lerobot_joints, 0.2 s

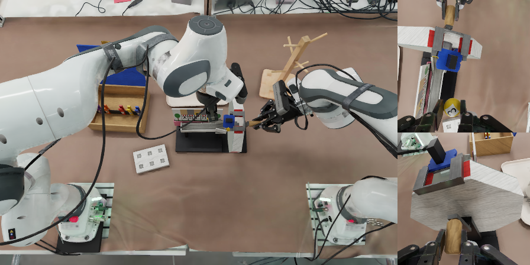R joints 0 -22 36 -157 79 129 -109, 281 -180 205, -12 67 -73, 98 -1 -18, 23. L joints -79 7 21 -104 -13 109 27, 260 -1 325, -14 -7 -99, -98 -15 15, 25. Camera -43 27 1046, 32 1 -95, 0 -100 -1
{"right_j1.pos": 0.3, "right_j2.pos": -21.7, "right_j3.pos": 35.7, "right_j4.pos": -157.2, "right_j5.pos": 78.7, "right_j6.pos": 129.0, "right_j7.pos": -109.0, "right_grip.pos": 27, "left_j1.pos": -79.5, "left_j2.pos": 6.9, "left_j3.pos": 21.2, "left_j4.pos": -103.9, "left_j5.pos": -13.4, "left_j6.pos": 109.0, "left_j7.pos": 26.9, "left_grip.pos": 29}

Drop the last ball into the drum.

{"right_j1.pos": 0.4, "right_j2.pos": -22.7, "right_j3.pos": 35.6, "right_j4.pos": -157.5, "right_j5.pos": 78.5, "right_j6.pos": 128.6, "right_j7.pos": -108.3, "right_grip.pos": 0, "left_j1.pos": -80.9, "left_j2.pos": 13.0, "left_j3.pos": 20.7, "left_j4.pos": -94.7, "left_j5.pos": -8.6, "left_j6.pos": 106.3, "left_j7.pos": 23.4, "left_grip.pos": 0}
